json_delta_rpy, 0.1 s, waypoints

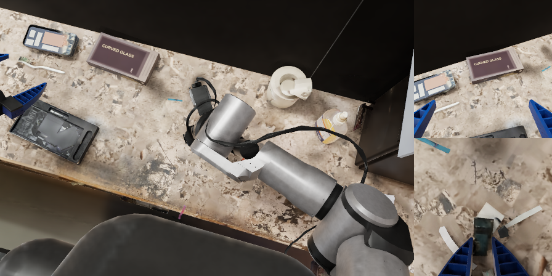R 377 45 13, 26 18 -95, 56 -83 0, 20. L 334 419 232, 75 -31 -58, -36 -93 2, 102. Camera 141 -21 905, 24 7 -97, 27 -96 0

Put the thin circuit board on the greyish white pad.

{"right": {"position": {"x": 1.5, "y": -3.1, "z": -1.9}, "rotation": {"roll": -0.3, "pitch": 0.1, "yaw": -0.1}, "grip": 0.00}}
